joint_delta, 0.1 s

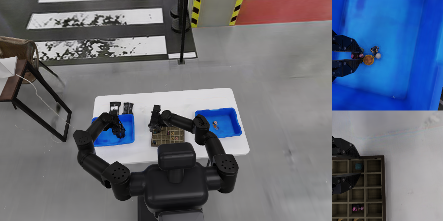R joints -66 0 88 -53 -145 23 -68, 462 87 44, 6 4 -100, -14 -99 -5, 32. L joints -70 50 -92 -66 135 51 45, 446 346 23, 1 1 -100, 22 -98 0, 14. Camera -160 44 1437, 50 -3 -87, -7 -100 0

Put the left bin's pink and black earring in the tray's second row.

R496491495480494496487501 L501500500497500501499495
